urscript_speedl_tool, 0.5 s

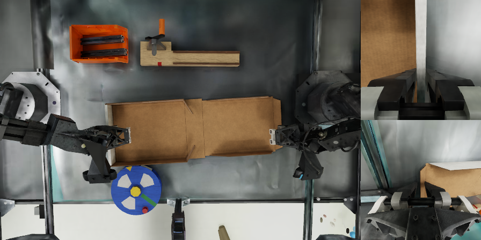R 335 848 -69, -18 98 0, -98 -18 -7, 22. L -210 836 -73, 0 100 0, -100 0 -6, 8. Camera 864, 1 100 -3, 100 -1 0

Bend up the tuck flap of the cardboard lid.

speedl(in_tool([0.004, 0.028, 0.004, -0.04, 0.00, 0.01]), a=5) # right
rq_move(159) # right
speedl(in_tool([0.000, 0.000, 0.000, 0.00, 0.00, 0.00]), a=5) # left
rq_move(255) # left
